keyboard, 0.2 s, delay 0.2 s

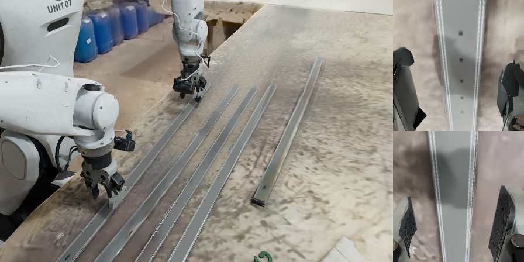R -214 569 577, 0 100 0, 93 0 -36, 57. L -18 569 1097, 1 100 1, -94 1 35, 56. Camera 606, 0 55 84, 100 0 0

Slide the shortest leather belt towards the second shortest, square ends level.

R> d1 f5 s1 L> d1 f5
